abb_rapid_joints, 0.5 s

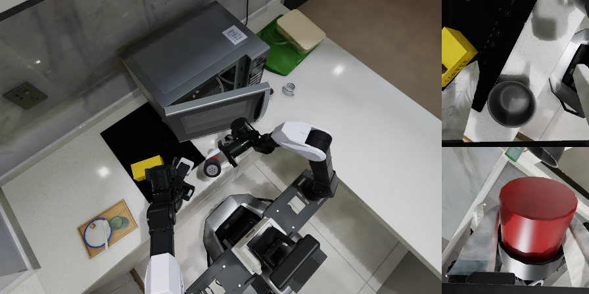R joints 19 122 -47 -39 53 117, 352 -56 125, 20 92 -34, -85 -1 -53, 56. L joints -31 117 -97 38 -14 31, 363 71 188, 33 -43 -84, -90 -41 -14, 86. Camera 164 69 926, 26 -23 -94, -66 -75 0
T_ROB_R: MoveAbsJ [19.3,121.6,-46.8,-39.4,53.3,117.4], vmax, fine, tool0;
T_ROB_R: g_MoveTo 56.3;
T_ROB_L: MoveAbsJ [-31.4,117.0,-97.0,38.5,-14.5,31.3], vmax, fine, tool0;
T_ROB_L: g_MoveTo 85.6;

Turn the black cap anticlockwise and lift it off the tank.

T_ROB_R: MoveAbsJ [24.2,133.6,-61.6,-43.9,58.6,134.4], vmax, fine, tool0;
T_ROB_R: g_MoveTo 16.1;
T_ROB_L: g_MoveTo 86.1;
